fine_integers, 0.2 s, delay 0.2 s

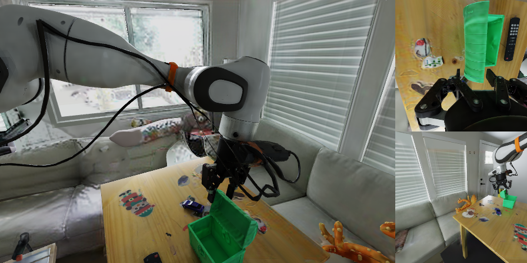R 572 -148 126, -24 0 -97, -97 2 24, 60. Camera 315 -482 480, 46 81 -37, 86 -50 -2
57192,-14786,12626,20639,-21148,-2541,5984

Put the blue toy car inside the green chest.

57038,-10312,15645,17002,-25230,-1974,6316
